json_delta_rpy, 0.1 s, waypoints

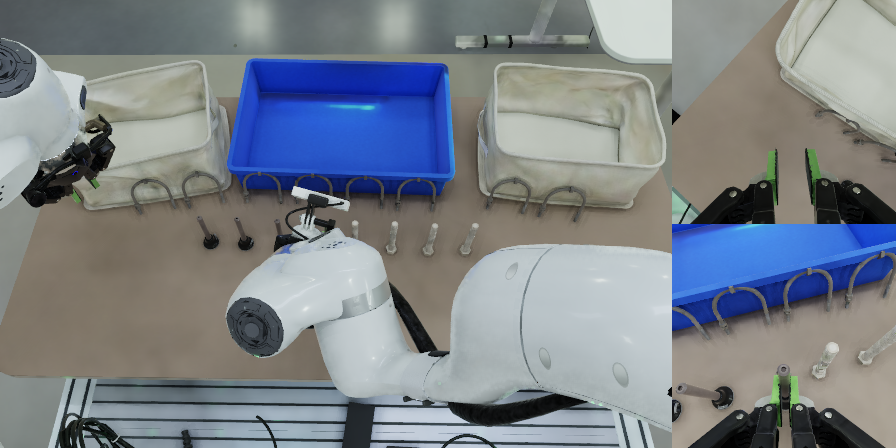R 409 42 74, 70 -18 -69, -27 -96 -3, 8. L 438 411 190, 26 26 -93, 71 -70 0, 27. Camera -1 0 853, 49 3 -87, 2 -100 -2

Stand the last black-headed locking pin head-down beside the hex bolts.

{"right": {"position": {"x": 6.5, "y": 3.4, "z": -1.7}, "rotation": {"roll": -0.9, "pitch": -2.4, "yaw": 0.0}, "grip": 0.01}, "left": {"position": {"x": -0.2, "y": -0.2, "z": 0.1}, "rotation": {"roll": -0.2, "pitch": 0.3, "yaw": 0.1}}}
